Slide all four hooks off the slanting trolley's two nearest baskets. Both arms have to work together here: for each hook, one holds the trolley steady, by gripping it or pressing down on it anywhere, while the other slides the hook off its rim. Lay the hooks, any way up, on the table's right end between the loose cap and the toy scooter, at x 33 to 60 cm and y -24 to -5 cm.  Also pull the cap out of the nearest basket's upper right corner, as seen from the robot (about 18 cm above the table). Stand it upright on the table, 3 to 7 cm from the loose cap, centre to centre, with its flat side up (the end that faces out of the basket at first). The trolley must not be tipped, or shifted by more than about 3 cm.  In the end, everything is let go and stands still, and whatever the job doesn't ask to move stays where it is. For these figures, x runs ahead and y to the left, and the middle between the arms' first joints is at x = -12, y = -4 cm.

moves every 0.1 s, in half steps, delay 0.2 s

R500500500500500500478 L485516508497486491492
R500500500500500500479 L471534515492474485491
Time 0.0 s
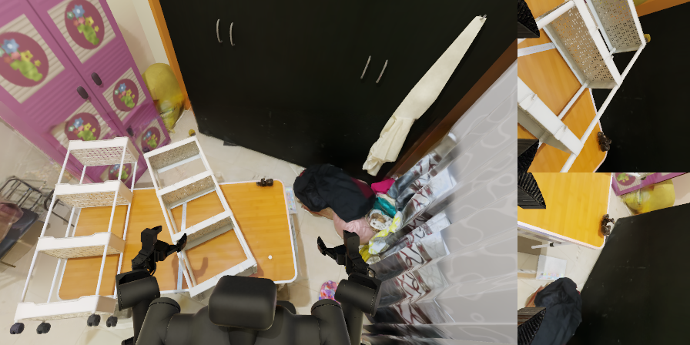C561 R570783336480560578597500525106e562770216 L404781339524557579596499471105e405771220

R500500500500500500463 L466540519491468482484
R500500500500500500474 L468538519493468481487
R500500500500500500466 L470538519495470481484
R500500500500500500476e513492494 L465538518493468481489e538514541
R500500500500500500466e515492492 L465538518493468481485e535512546
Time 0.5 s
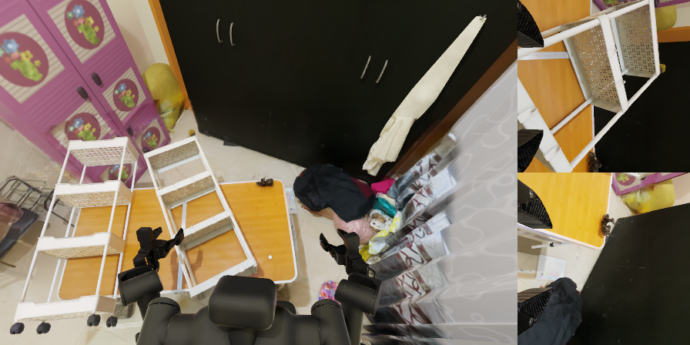C561 R570783336480560578597500525066e563770215 L397789342513559579599484495088e414776227

R506500499500500498476 L463538518493468483489
R500500500500500500485 L466540521493468481484
R498500500500500500494 L464538520493468481489
L465540518491468480484
L470540521493468481489
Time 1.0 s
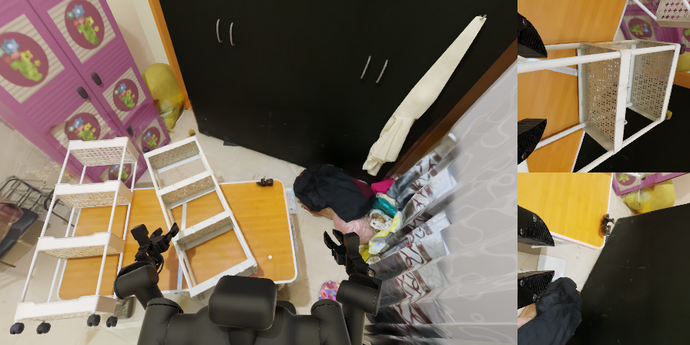C561 R571783336480560578597500525029e564769215 L389800347501564577592469524067e421778236

Re517492495 L475544528496480489485
Re517490493 L481548529497494495489
R504500499 L492534525498500498493e464494494
L496528522500500498490e462494488
L497530516498500500491
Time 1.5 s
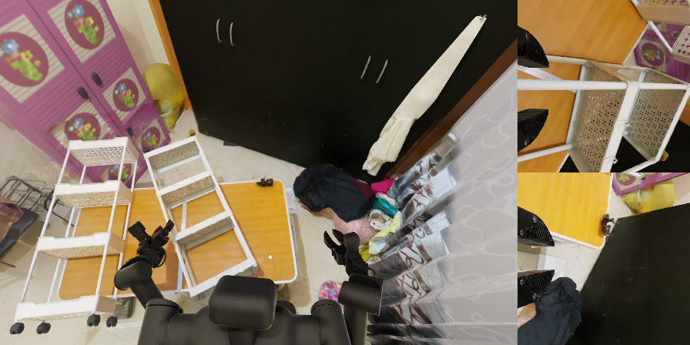C561 R571783336480560578597499525027e566768214 L383810354494567574582461541048e418778240

L504528515498500500494
L499518516e471494493
Re515490494 L500512512e463492490
Re517490493 L499516504
R505502497 L501514506
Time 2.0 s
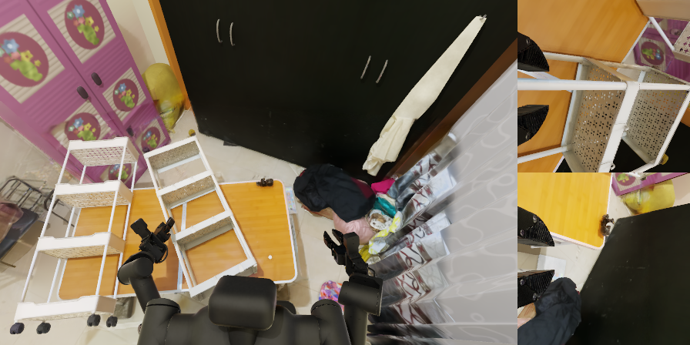C561 R570783336480559578597500525027e566768214 L382815359494566574582461542039e411777239

L499510506
L499506508500500500493e469490493
L501506508500500500493e465490490
L500514502498502502495
Re515492496 L504510501498502500467
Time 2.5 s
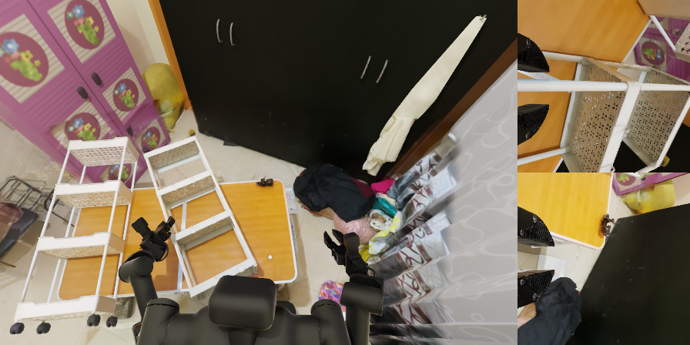C561 R570783336480560578597499525027e568767213 L382817361494567574582461542036e407775238

Re512492498 L500502500500500500468
R504502499 L500500500500500500478
L498500500500500500487
L498502500500500500487
L498500500500500500487
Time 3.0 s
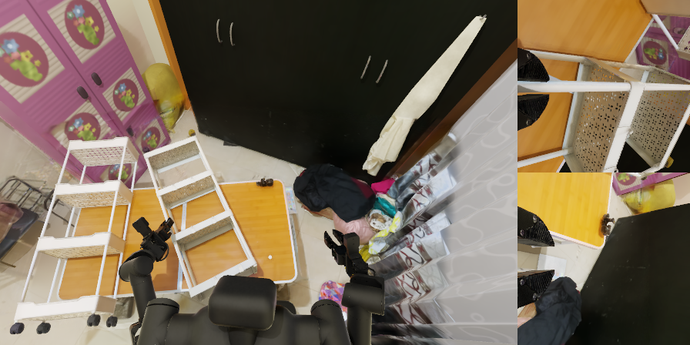C561 R571783336480560578597499525027e569766212 L382818361495567574582461541014e404775237

hold
hold
hold
hold
R495500505e499502506
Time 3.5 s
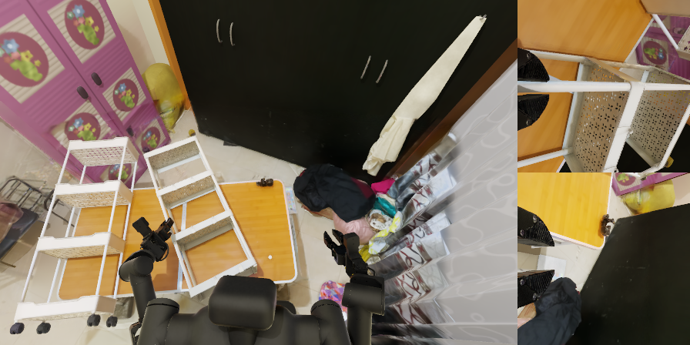C561 R570783336480559578597499525027e569766212 L382818361495567574582461541014e404775237

R481500515501498504500e498506514
R460500532504496511500e494512521
R440498547508494513500e491516531
R417494559512492516500e485520540
R395490570513488520500e482524550
R376484577512486524500e482526562
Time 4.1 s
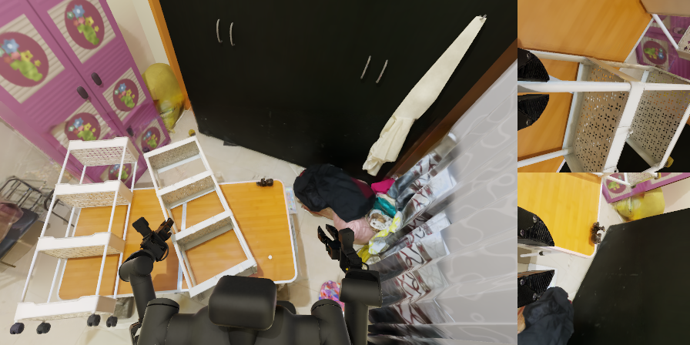C561 R562783343474555580596505528027e568768218 L382818361495567574582461541014e404775237

R357474580514486527500e478524569
R339464579514484529500e475522577
R324458572512482528500e474518585
R313448566510482528500e473514591
R301444552508480528500e470508596
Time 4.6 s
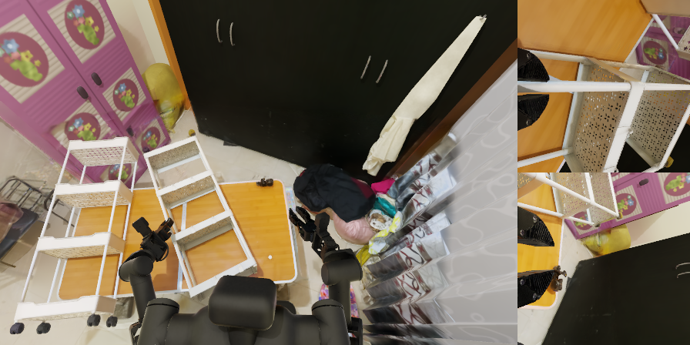C561 R528777363455537581589522539027e563774234 L382818361495567574582461541014e404775237

R295444537504478523500e468502598
R294450521501478518500e467494600
R295456505498478514500e467486600
R301470487495480507500e468480598
R314486473492482501500e468472594
